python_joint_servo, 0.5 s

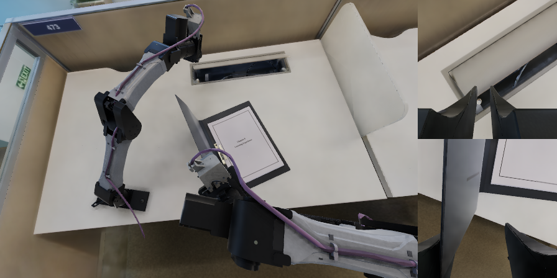R joints 87 112 117 -83 24 41, 68 -21 204, 42 17 -89, 65 -74 16, 54. L joints -20 144 140 -29 0 0, 626 168 149, 79 -29 -55, -35 -94 0, 15. Camera 51 2 715, 32 11 -94, 14 -99 -7
right.servo_j([1.518, 1.952, 2.041, -1.448, 0.421, 0.716])
right.gripper.move(0.054)
left.servo_j([-0.355, 2.518, 2.439, -0.500, 0.001, -0.004])
left.gripper.move(0.015)

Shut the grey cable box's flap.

right.servo_j([1.446, 1.946, 2.112, -1.527, 0.358, 0.725])
left.servo_j([-0.355, 2.519, 2.437, -0.500, 0.003, -0.004])
